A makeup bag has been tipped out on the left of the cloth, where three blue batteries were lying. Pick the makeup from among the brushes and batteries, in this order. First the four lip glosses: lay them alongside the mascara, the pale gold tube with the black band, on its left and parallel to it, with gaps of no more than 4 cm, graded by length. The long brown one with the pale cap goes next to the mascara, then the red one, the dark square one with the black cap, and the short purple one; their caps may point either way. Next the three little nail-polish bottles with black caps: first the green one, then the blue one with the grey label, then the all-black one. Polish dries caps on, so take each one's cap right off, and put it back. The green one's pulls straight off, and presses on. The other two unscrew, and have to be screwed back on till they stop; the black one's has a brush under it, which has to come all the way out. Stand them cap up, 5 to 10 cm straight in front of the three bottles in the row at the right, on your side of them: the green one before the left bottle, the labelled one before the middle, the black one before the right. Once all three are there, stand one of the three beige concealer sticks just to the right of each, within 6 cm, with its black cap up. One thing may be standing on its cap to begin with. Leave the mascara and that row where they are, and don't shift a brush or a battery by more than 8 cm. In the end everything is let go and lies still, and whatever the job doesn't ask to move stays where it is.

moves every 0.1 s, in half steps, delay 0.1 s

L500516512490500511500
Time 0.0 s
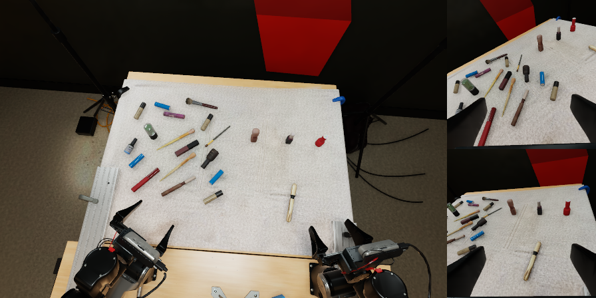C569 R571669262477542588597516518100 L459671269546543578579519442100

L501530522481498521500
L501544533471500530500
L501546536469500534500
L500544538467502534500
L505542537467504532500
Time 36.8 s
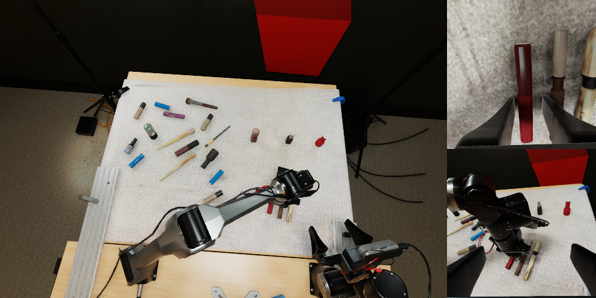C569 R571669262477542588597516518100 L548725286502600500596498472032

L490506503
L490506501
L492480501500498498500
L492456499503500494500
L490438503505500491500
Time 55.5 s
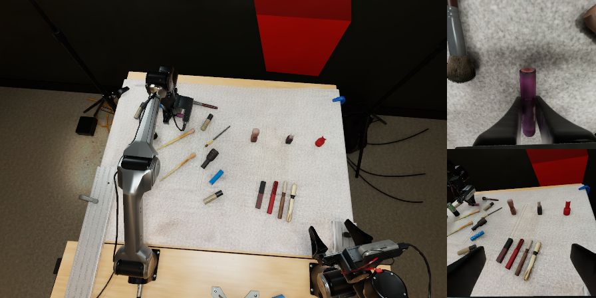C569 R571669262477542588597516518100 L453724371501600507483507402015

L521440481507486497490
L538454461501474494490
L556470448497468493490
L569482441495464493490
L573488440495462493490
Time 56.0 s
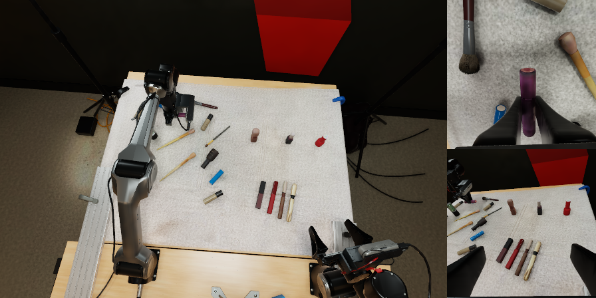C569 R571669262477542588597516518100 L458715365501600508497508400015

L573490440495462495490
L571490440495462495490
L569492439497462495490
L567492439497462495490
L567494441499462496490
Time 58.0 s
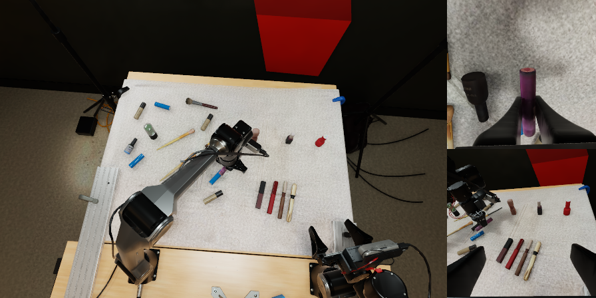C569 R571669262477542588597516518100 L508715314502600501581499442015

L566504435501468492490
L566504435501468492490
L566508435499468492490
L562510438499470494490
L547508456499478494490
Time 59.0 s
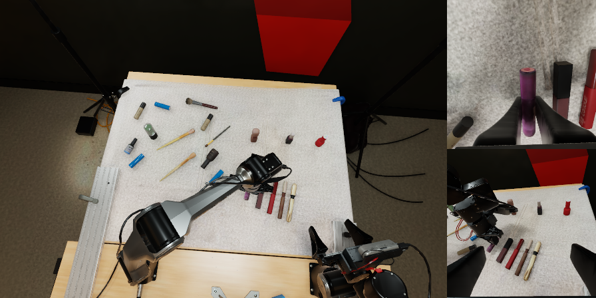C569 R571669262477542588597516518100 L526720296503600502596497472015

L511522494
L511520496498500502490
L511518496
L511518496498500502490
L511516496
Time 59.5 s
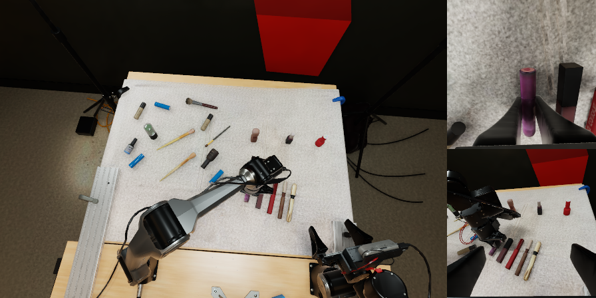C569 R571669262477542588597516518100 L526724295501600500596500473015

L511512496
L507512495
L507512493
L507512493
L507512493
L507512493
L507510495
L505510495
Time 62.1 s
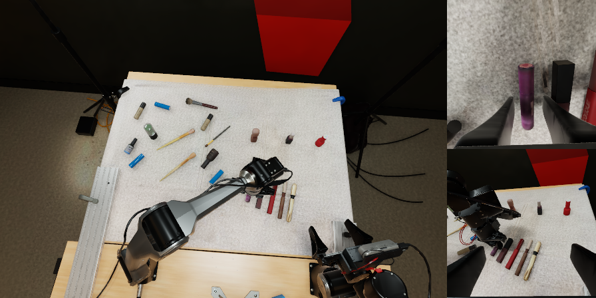C569 R571669262477542588597516518100 L527721294503600502596497472033

L455440534524530501500
L439456542527538510500
L430462550528540516500
L428464552528540518500
L428464552527540520500
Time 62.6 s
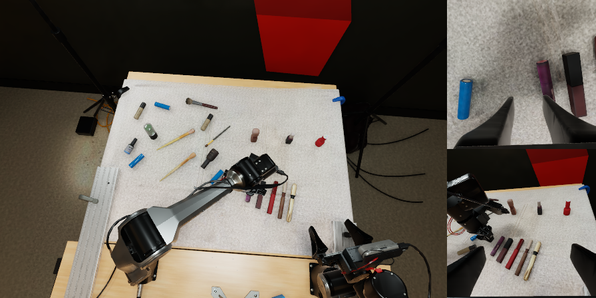C569 R571669262477542588597516518100 L519714299502599513587505452033

L428464550525540522500
L428466550525540526500
L428466550522538528500
L426466550522538529500
L426466550520536531506
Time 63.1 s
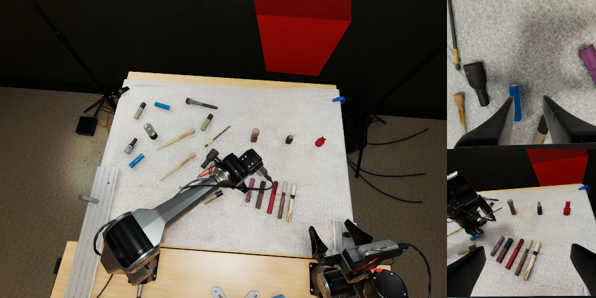C569 R571669262477542588597516518100 L506712307491596527567526431033

L426466548517536533506
L426468548515534535505
L426468548513534536500
L424468548511532538500
L424468548508530540500
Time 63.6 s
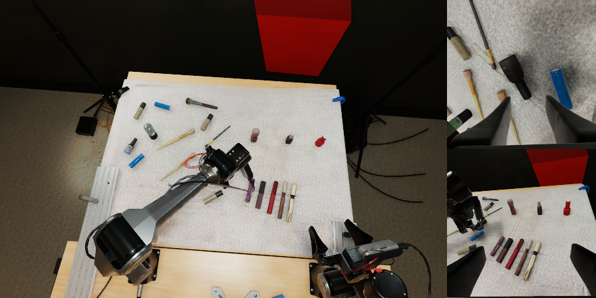C569 R571669262477542588597516518100 L492710315478590538539544419040

L425468546506530541505
L425468546504528541505
L423470543502526543500
L423470543500526544500
L423470543498524544500
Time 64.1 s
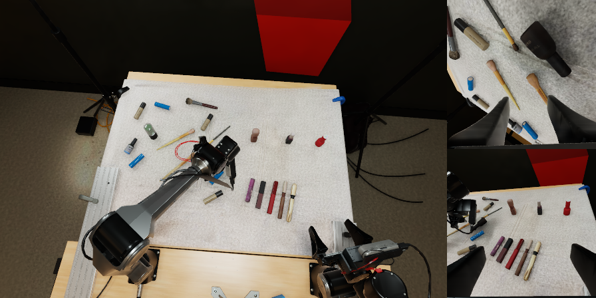C569 R571669262477542588597516518100 L479707324463582544507550414045

L423474541495522546500
L424476539491520547500
L424478539489518549500
L425478540487516549500
L427476542487516547500
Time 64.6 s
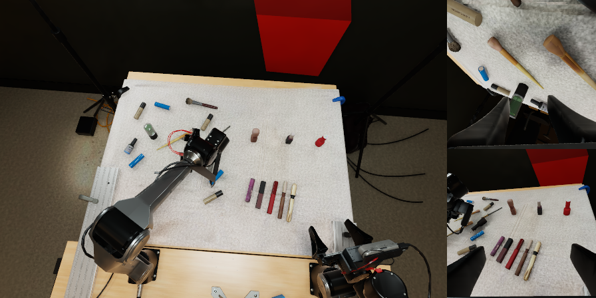C569 R571669262477542588597516518100 L465706331446571546479541411045

L429472544485514544500
L431470543483512544500
L451472531489508531500
L456474526490506527500
L458476524490504525500
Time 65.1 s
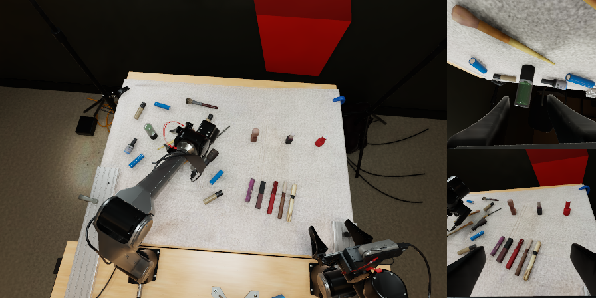C569 R571669262477542588597516518100 L453705338433560543461522410045

L460476526490504525500
L465476521493504521500
L467476519495502520500
L471478516496502516500
L473480516496500516500
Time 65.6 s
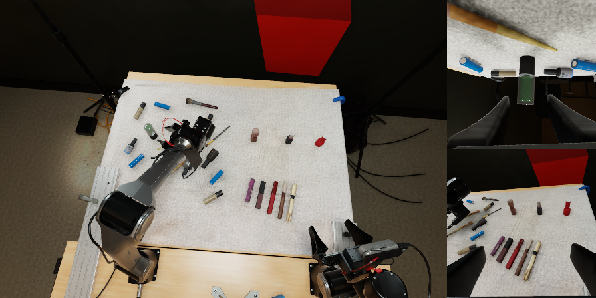C569 R571669262477542588597516518100 L448705341427554542456509411045

L476480515496500514500
L476480515496500514500
L474480512496500514500
L480478511499500510500
L484476510501498506500
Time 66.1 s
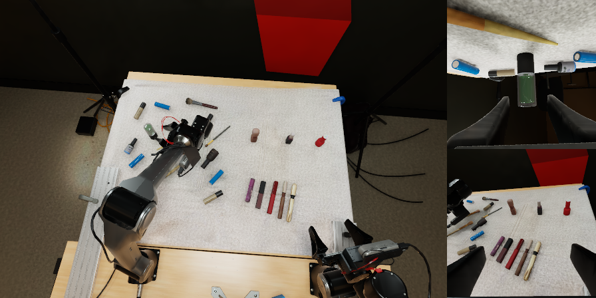C569 R571669262477542588597516518100 L445706343424551540454501411045

L489476508
L489476506
L490476503
L490476503
L492480503
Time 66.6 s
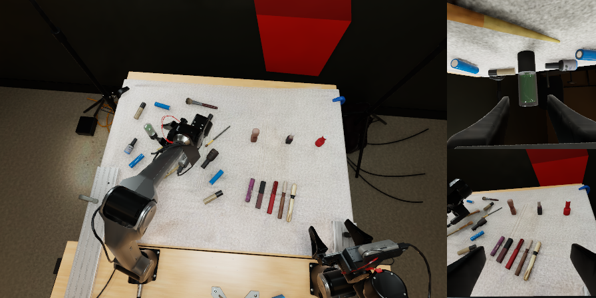C569 R571669262477542588597516518100 L444706344423550540454500411045

L494484501
L496488499
L498492500
L500496500
hold
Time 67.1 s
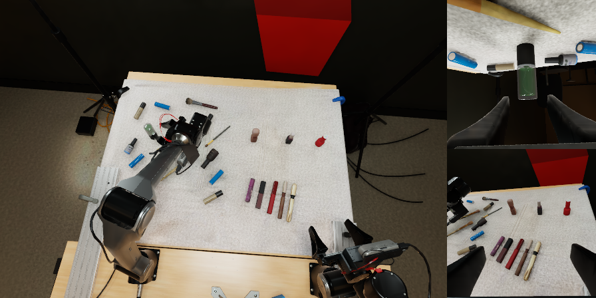C569 R571669262477542588597516518100 L443704344422549540455501411045

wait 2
L483508508
L467514515
L470514514
L472520512
L476522511
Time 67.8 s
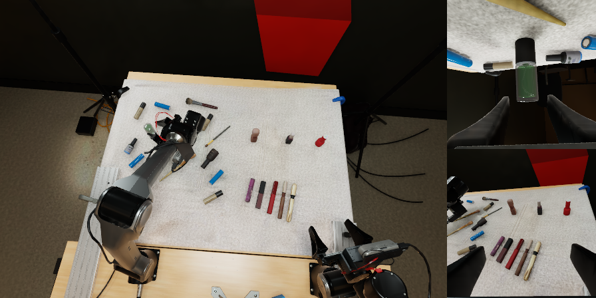C569 R571669262477542588597516518100 L439704346422548539455500411045

L478524511
L480522509
L485522506
L489524504
L491526505
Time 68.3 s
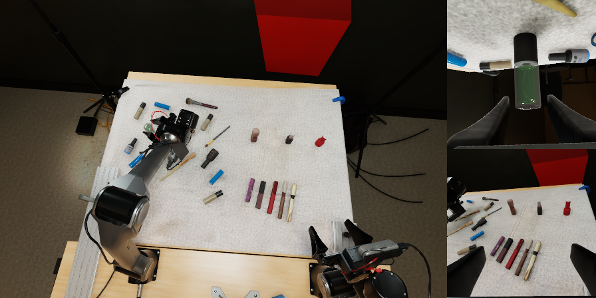C569 R571669262477542588597516518100 L434705348421547540455501410045

L491526507
L489528506
L493528503
L498526500
L502524498
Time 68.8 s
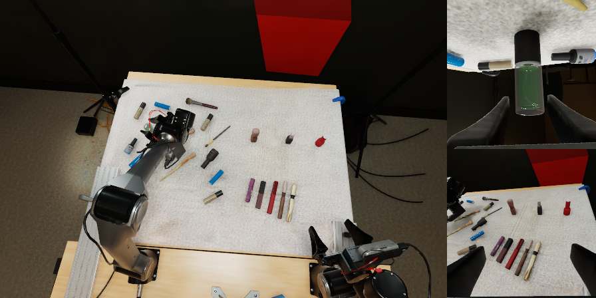C569 R571669262477542588597516518100 L432706350421547540455501411045

L503522496
L505522497
L505522497
L502518498
L502512498
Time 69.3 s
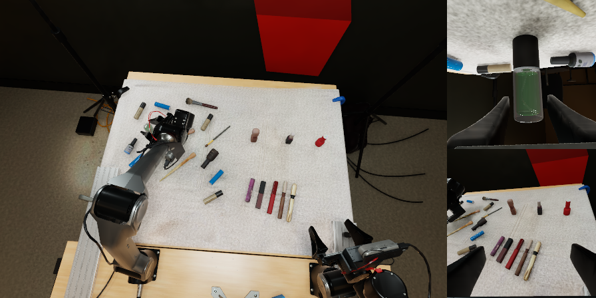C569 R571669262477542588597516518100 L432708349422548539455501411045

L502506500
hold
hold
hold
hold
L500498500500500502460
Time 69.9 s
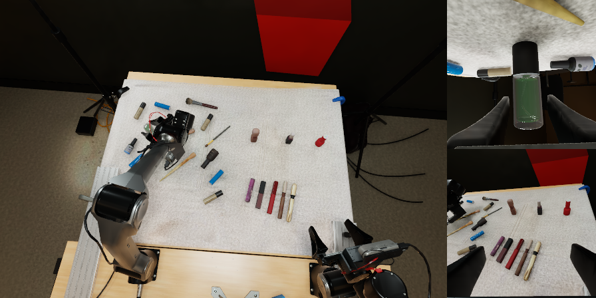C569 R571669262477542588597516518100 L432709349422549539455500411045

L500498500500500502460
L500498500502500502470
L500498500500500502472
L500498500500500502472
L500498500500500500472
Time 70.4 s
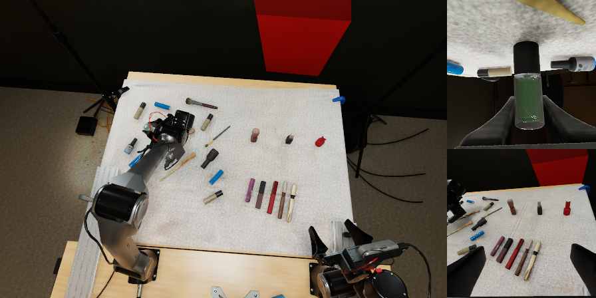C569 R571669262477542588597516518100 L432709349422549540455501411029

R495498507489500504500 L500474500506500499490
R490496515478502509500 L500448500512500498490
R484496524468504513500 L508438497522502491490
R482500528463504517500 L517432496529502484490
R480504529461506519500 L531450492534504475490
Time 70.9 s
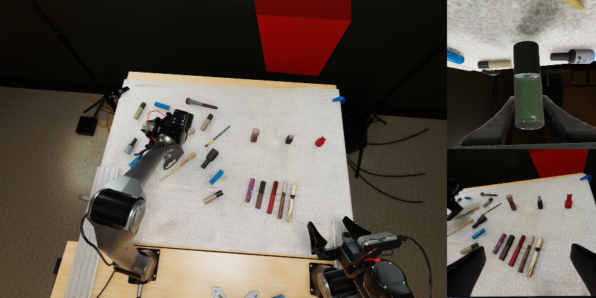C569 R570669265477551583597521514100 L432704349423548542455506411029

R477506531461506519500 L544466488537506465490
R479506531461508519500 L553478485538508461490
R479506533461510521500 L555482486538508459490
R477506533461510521500 L554484488539508457490
R477508533461512521500 L554484488537508455490
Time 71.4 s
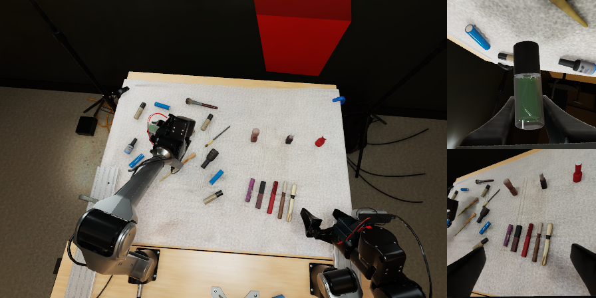C569 R565670272473569567593536501100 L440700345436552556455534417029

R477508533461514521493 L556484488535510455490
R477508535461514521493 L558484488535510453490
R477510535463516521489 L558484488533510452490
R476510537463516521492 L560484489534510450490
R476510537463518519488 L561484487532512450490
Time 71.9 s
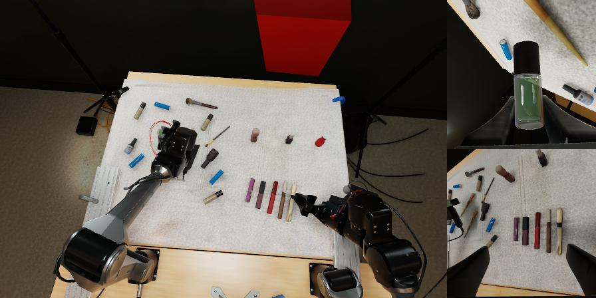C569 R561672279468580550587546482089 L450700341454555570464561429029

R476510537463518519491 L563486487530512450490
R476510537463520519487 L563486485528512449490
R474510537463520519490 L565484485526512447490
R474512539463522519487 L565484485524514447490
R474510539465522519491 L567482485524514447490
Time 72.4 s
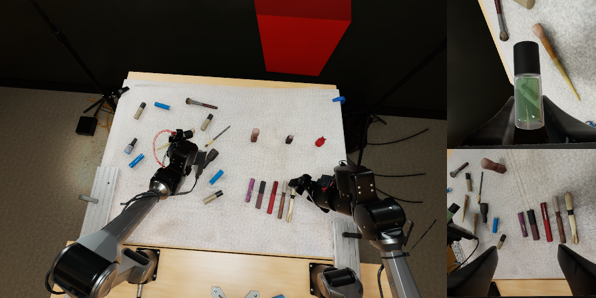C569 R556675287463587532577548458068 L461701337476554581481579442029

R474510539465522519489 L569482484522516445490
R474512539463522519493 L569482484520516444490
R474512541463524517493 L569482482516518444490
R474512541463524517500 L571480482514518443490
R474512541463526515500 L574480480512518443490
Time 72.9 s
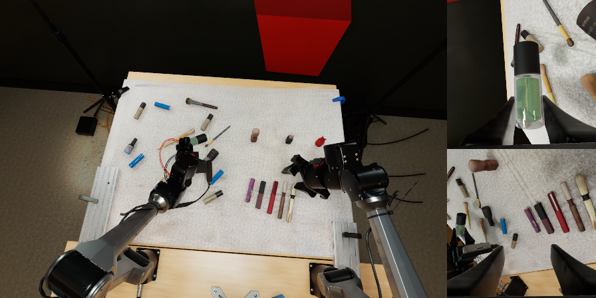C569 R550677296456588518563544436053 L472702332500549587504587451029

R472512540463526515500 L574480480510520445490
R472514538463526515500 L574480478508520445490
R472516538463524515500 L574482478506522444490
R473520534466522513500 L576486477504524444490
R475522531468520512500 L576488475502524446490
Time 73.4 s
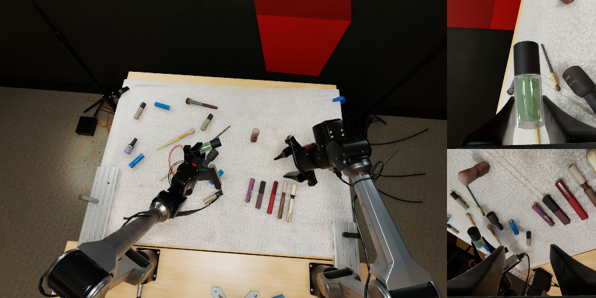C569 R545681305450586505546532417052 L485701328526541587527584452029

R486514516479514507500 L577488473498526447490
R491506505487506504500 L577488473496526447490
R496500497494502501500 L577488473493528449490
R498498498 L577488471493528450490
L577488469491530450490
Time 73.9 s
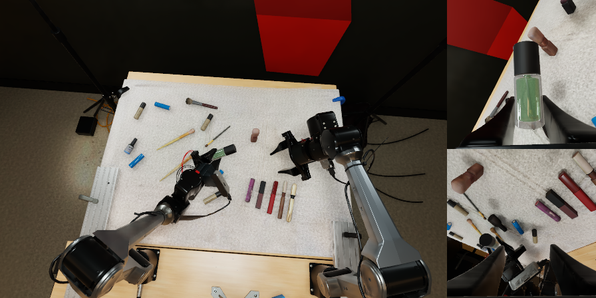C569 R543683309447585500539524411052 L499703323550532580544570444029

L578488467491530452490
L578488467489532452490
L578486467489532454490
L580484467487534454490
L579480469488534456490
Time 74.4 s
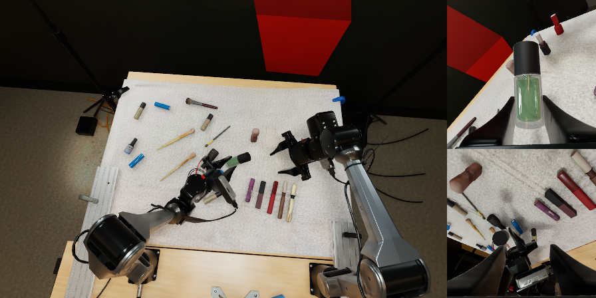C569 R543683308447585499539523411052 L513705316571522567550550430029

L557476480493526467490
L551476481494524471490
L549478483496522473490
L549480483494522473490
L540480486497520477490
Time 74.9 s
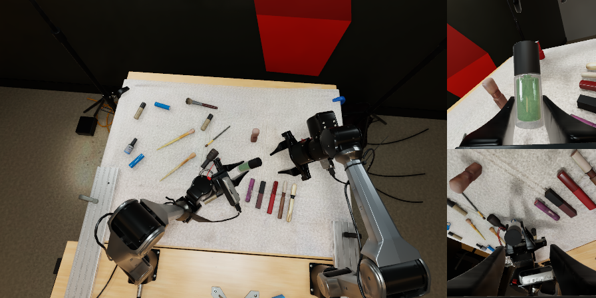C569 R543683308447585499539523411052 L523705312583512554547535419029

L534480487497518479490
L530480488498516484490
L528482488498514484490
L528482490498514486490
L528482490498514486490
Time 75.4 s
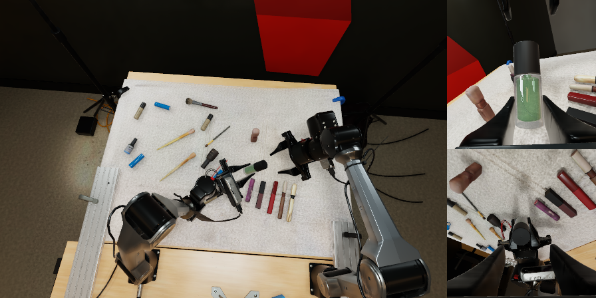C569 R543683308447585499539523411052 L528706310588506547543528414029

L528482490500514486490
L522482489500512486490
L517482492501510490490
L513480496501506492490
L510480497503506492490
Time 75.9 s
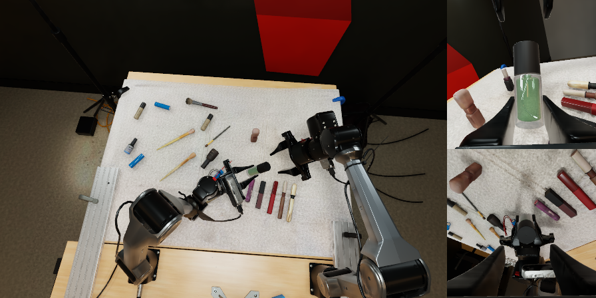C569 R543683308447585499539523411052 L531706309591503542540525412029

L508480497503504492490
L508482497501504494490
L507484497501504494490
L504488499
L502490498
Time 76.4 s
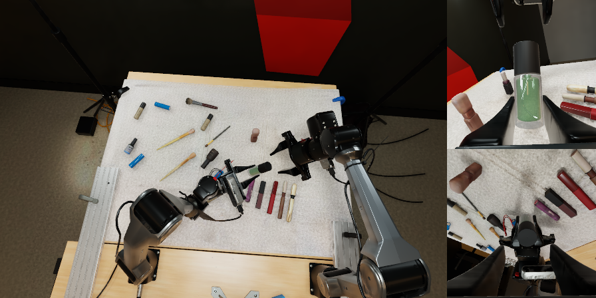C569 R543683308447585499539523411052 L532705309591501541539524411029

L500494500
hold
hold
R486518498
R474534496500500502500
R464552497
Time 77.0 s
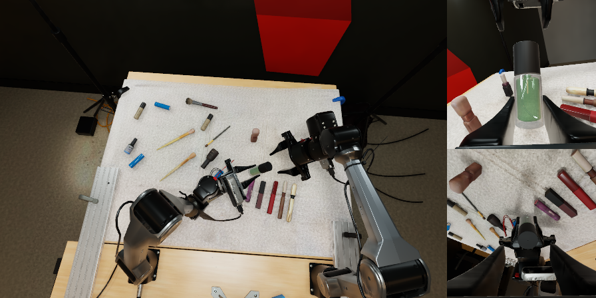C569 R542684308447585499539523411052 L532704308592500540539524411029

R460562498
R465554501
R473544502
R486526502
R494514501
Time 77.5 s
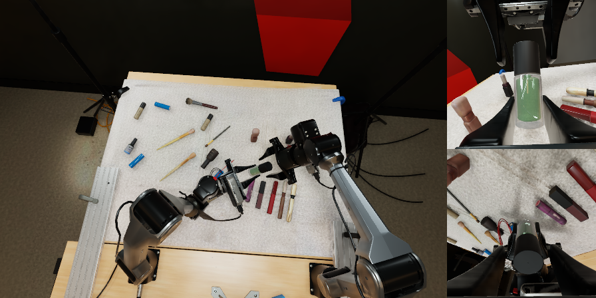C569 R535693308446584498539523411052 L532704308592500540539524411029

R500508500
R502508500
R502506500
hold
R500502500500500500495
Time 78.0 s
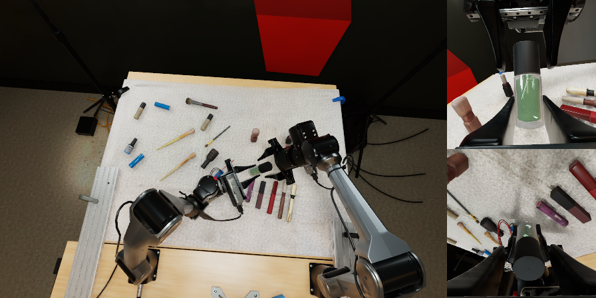C569 R535695308446584499539523411052 L532704308592500540539524411029

R500502500500500500495
R500500500500500500490
R500500500500500500490
R500500500500500500490
R500500500500500500490
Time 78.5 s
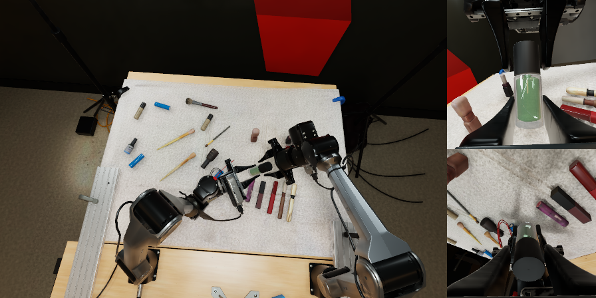C569 R535695308446584499539523411040 L532704308592500540539524411029

R500500500500500500490
R500500500500500500490
R500500500500500500490
R500500500500500500495
R500500500500500500495
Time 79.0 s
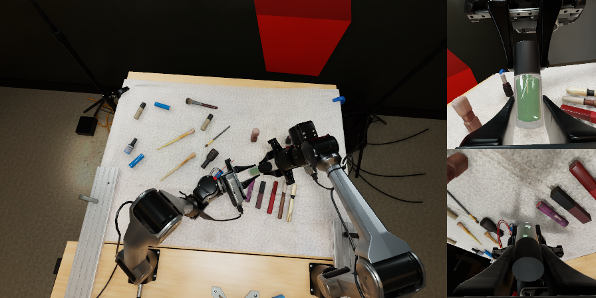C569 R535695308446584499539523411030 L532704309592500540539524411029

R506492501500500500495
R512482500500500500505
R516474500
R520466499
R526460500
